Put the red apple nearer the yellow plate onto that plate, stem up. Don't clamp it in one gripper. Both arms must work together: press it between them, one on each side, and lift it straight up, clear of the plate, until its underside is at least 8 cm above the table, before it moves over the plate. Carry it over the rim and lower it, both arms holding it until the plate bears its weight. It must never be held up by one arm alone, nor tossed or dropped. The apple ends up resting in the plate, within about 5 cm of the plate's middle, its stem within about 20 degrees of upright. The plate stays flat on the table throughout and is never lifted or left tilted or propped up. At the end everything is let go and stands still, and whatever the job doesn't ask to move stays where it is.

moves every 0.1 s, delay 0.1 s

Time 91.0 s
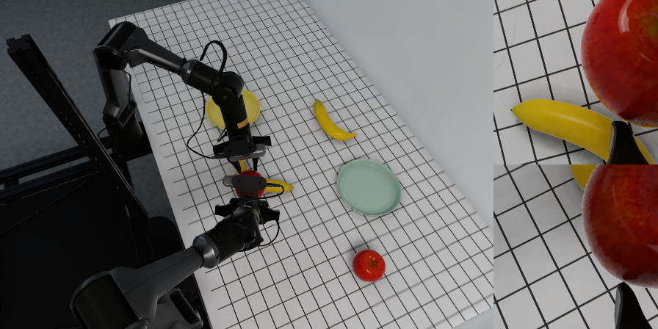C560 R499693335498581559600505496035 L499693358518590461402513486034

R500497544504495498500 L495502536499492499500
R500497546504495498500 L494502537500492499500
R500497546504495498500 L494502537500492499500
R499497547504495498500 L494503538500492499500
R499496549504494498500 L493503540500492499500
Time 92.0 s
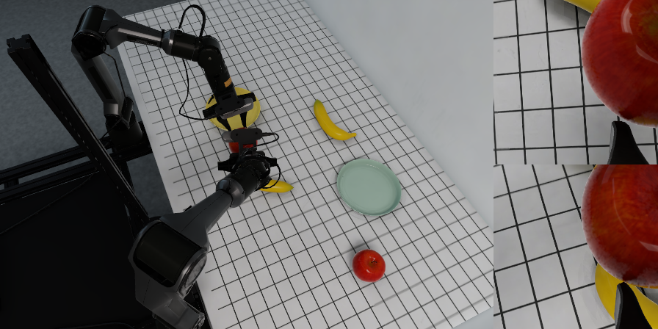C560 R496694368487577562599505515035 L492692391527591469407516467034

R492496549504493500500 L486505539499492503500
R491496544504494500500 L486506534499493503500
R489496544503494500500 L485507534499493504500
R488496546503493500500 L483507535499493504500
R488496538503494500500 L485508528498494505500
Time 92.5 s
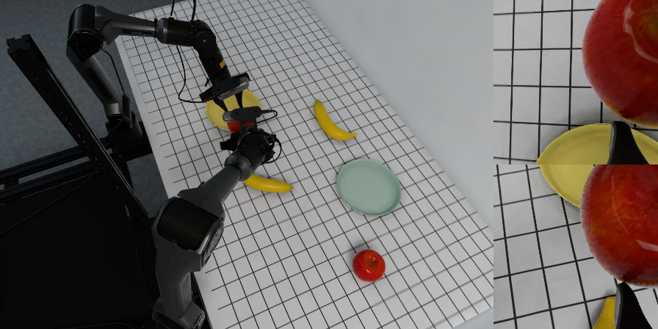C560 R495693387481574564597504524035 L489691409532591475412519457034

R487497538503493500500 L484508528497494505500
R486496541503493500500 L483508531497493505500
R486496545503492501500 L482509535498492505500
R485497545503492500500 L482509534498492505500
R485499542503492500500 L482511532497493505500
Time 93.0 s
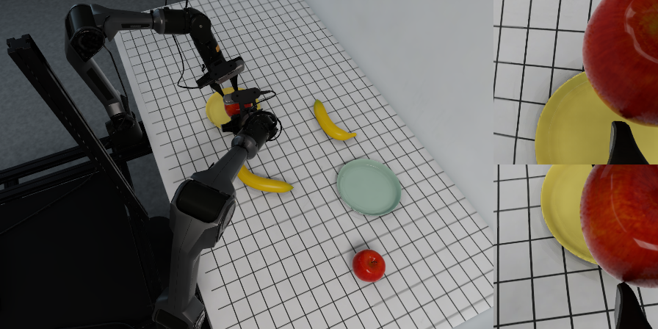C560 R494694401475573564595504532035 L485691422534592479416520450034

R485501540503493500500 L482514531497494505500
R486506537502494500500 L484519527496495505500
R486510534502495500500 L484523524496495505500
R487514529502495500500 L486527520496495505500
R487517526502496500500 L487530516496496505500
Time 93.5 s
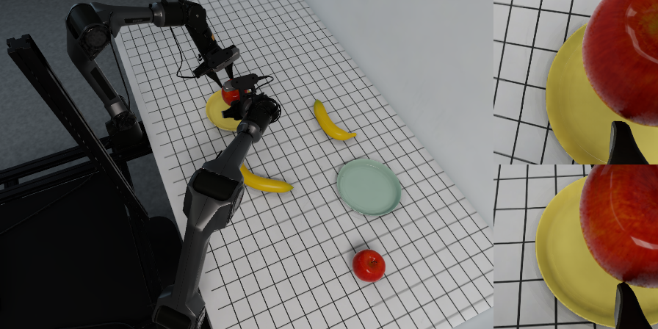C560 R492697415469571564592505539035 L482693435535592483420520444034

R488520521501497500500 L487534511496496505500
R488522518501497500500 L487535508496497505500
R488525515501497500500 L488539505496497505500
R488527513502497500500 L488541503495498505500
R488527511502498499500 L489541501495498504500
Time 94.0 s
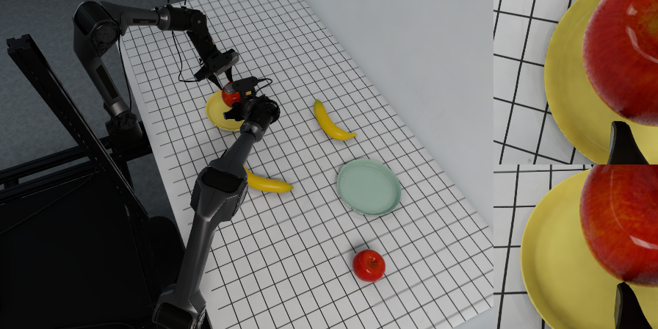C560 R491707420466571562591506542035 L481703440535592484421520441034

R489523509503499498500 L489538500496498504500
R489519508502499498500 L489533498496498504500
R490515507 L488529498496498504500
R490512506 L488526498496499504500
R490509505 L487523498496499505500
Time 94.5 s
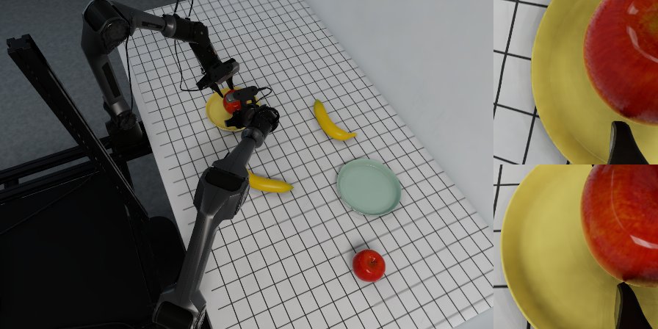C560 R492716421467571562590505542035 L481712441536592484422521441034

R490506505 L487520498495499505500
R490504504 L486518498495499505500
R492502503 L486516499496498505500
R493502502 L486515500496498505500
R494502499 L484513501496498505500
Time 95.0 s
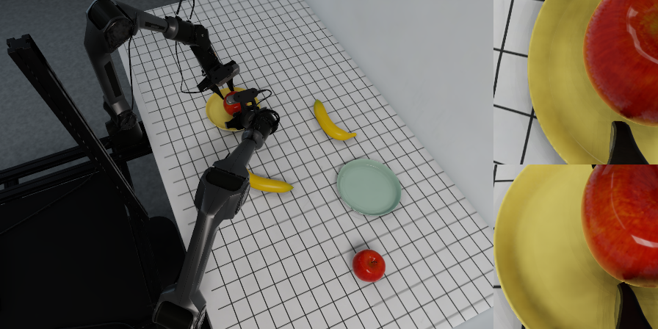C560 R492718422466570563591505542035 L481715442536592484422521441034

R496501497 L483511503495499505500
R496501497 L483511502496499505500
R496502497 L484511501496499505500
R497502497 L484511501496498505500
R497502498 L484511501496498505500
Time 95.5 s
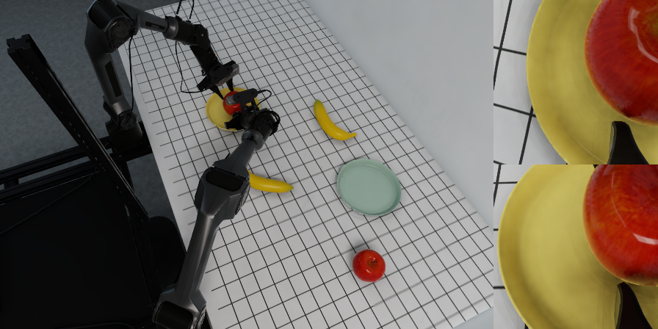C560 R491718421466569564590505543035 L481715442536592484422521441034

R498502498 L484511501496498505500
R498502498 L484511501496498505500
R499502498 L486509500497499505500
R501502498 L490507500498500504500
R504501499 L493504500
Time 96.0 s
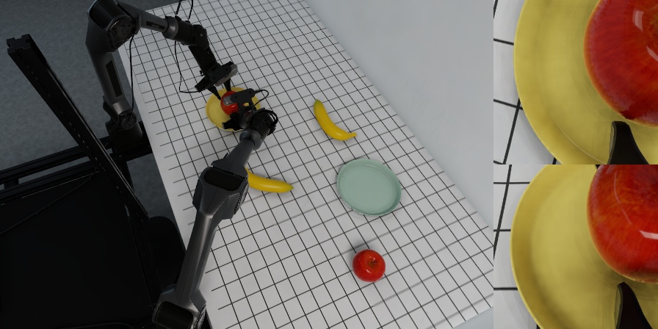C560 R489718421465569563590506544035 L479717442534592481422517439034

R506500499 L495503501
R506500500 L497501501
R505499500
R504499500
R502499500
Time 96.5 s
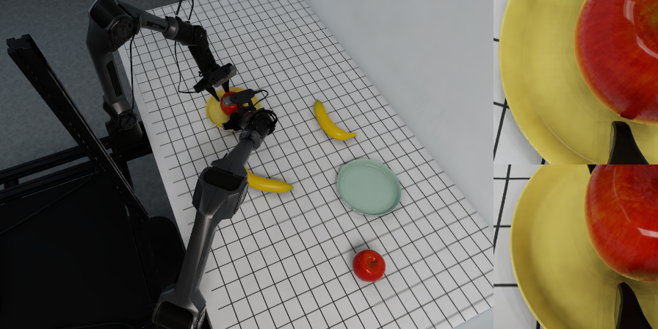C560 R489718421465570563590505544035 L477718442532593480422515440034

hold
hold
R502499498 L500498502
R502497496 L499496504
R504491493 L497489507
R506485491 L496482510
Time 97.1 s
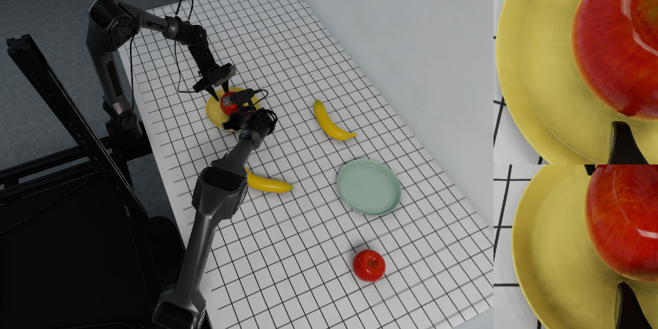C560 R489717420466570563590504544035 L476718442531593480421513440034

R509475486 L495470515
R510468482 L494461519
R511463478499499501540 L492454521502500498540
R511460476499499502540 L491452521501500498540
R509466478499499502540 L492457517501500499540
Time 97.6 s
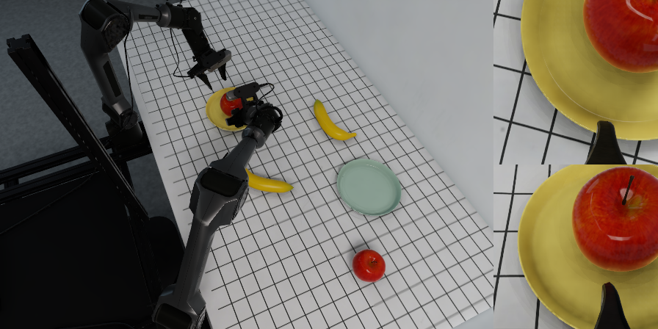C560 R494702415467569565590502544069 L472704449532593479422513439069

R506472482498499502531 L493463514501500499531
R502486488498499502518 L496475509501500499517
R500496493498500502505 L499485504501501499505
R500500496 L502492502
R500502497 L503494502
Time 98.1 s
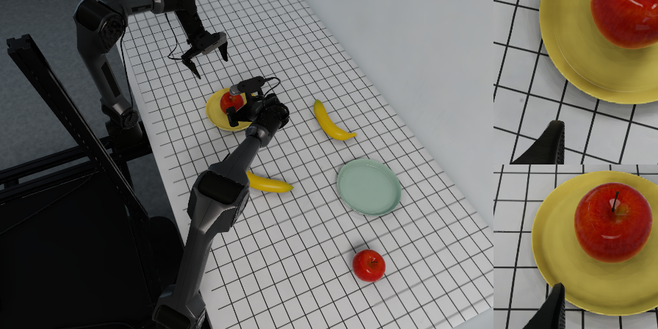C560 R496695411466569564590503544099 L470697452531593478422512439099

R500502497 L503494503502500498500
R500502497 L503493503502500498500
R500501498 L503494502
L502496502
L501498501
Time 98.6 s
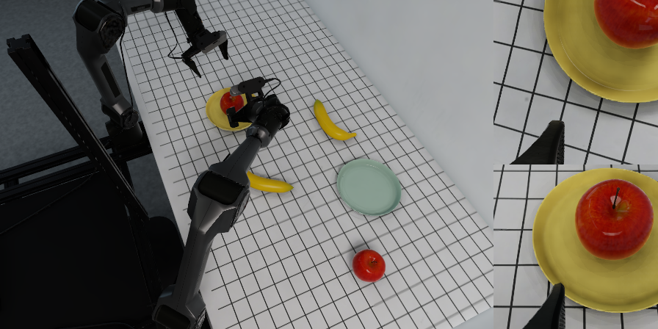C560 R496695410465569564590504544099 L470695453532592480422514439099

hold
hold
hold
hold
hold
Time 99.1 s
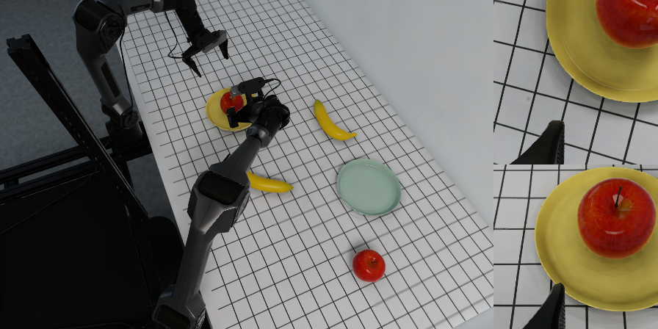C560 R496695410465569563590505544099 L470695453532592480422514439099

hold
hold
hold
hold
hold
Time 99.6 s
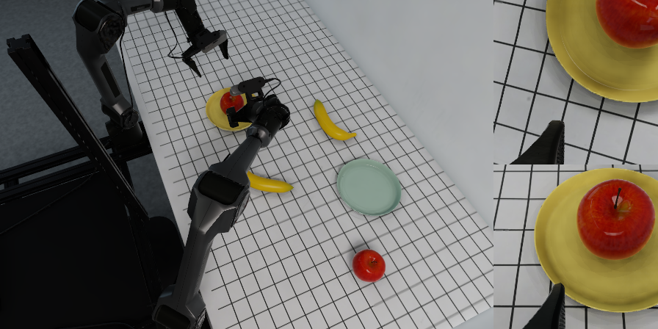C560 R496695410465569564590505544099 L470695453532592480422514439099

hold
hold
hold
hold
hold
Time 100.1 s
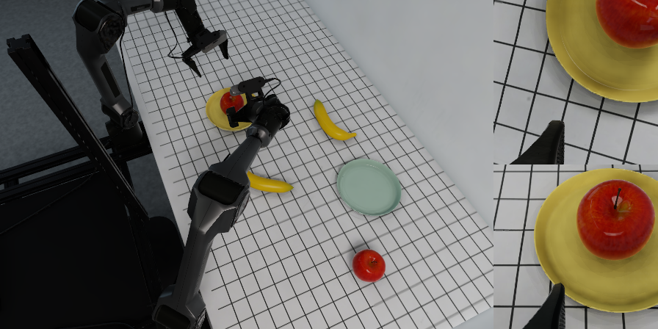C560 R496695410465569564590505544099 L470695453532592480422514439099

done
